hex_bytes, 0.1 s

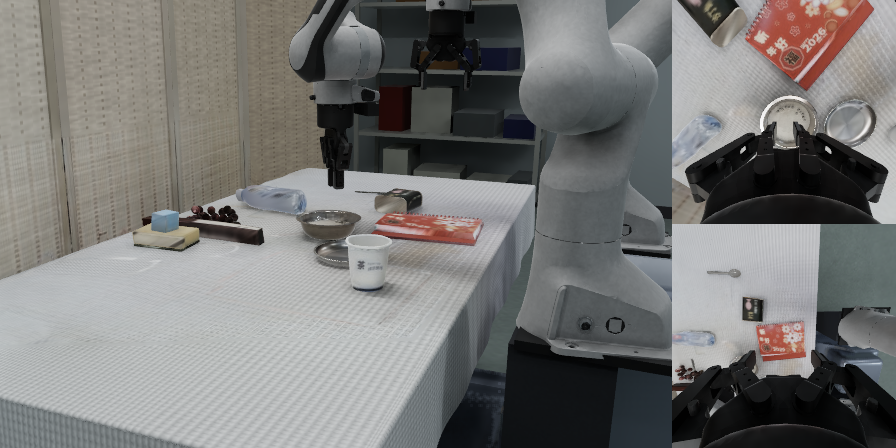R 232 99 1492, 1 100 -1, 91 -1 -41, 85. L 0 282 1408, 1 100 -1, 34 -2 -94, 26. Camera 399, 0 26 97, 100 0 0

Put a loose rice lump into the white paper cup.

8008008008008008000048077F5867800800800BAD
